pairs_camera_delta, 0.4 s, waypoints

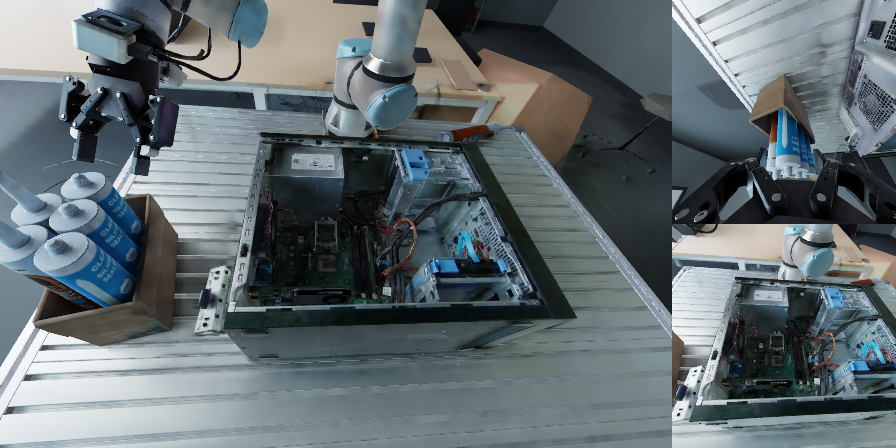R -301 -78 358, -23 97 10, 97 24 -6, 76. Camera 486, 10 -60 -80

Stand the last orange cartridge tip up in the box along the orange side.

position x=+128 y=-25 z=-65 rotation rx=+4.8 ry=-3.8 rz=-5.7 grip=+1
